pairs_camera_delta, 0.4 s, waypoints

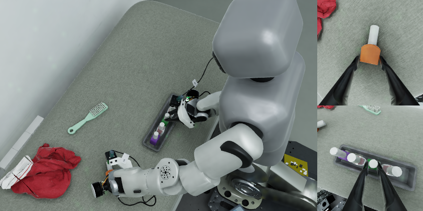R 31 37 1222, -77 18 61, 17 -87 47, 16. L -150 233 1151, -33 10 94, 90 -26 35, 41. Camera 1131, 0 -50 -86

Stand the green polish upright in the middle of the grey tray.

R: position x=+0 y=+0 z=+1 grip=+11 | L: rotation rx=+0.0 ry=+0.0 rz=+0.1 grip=-41
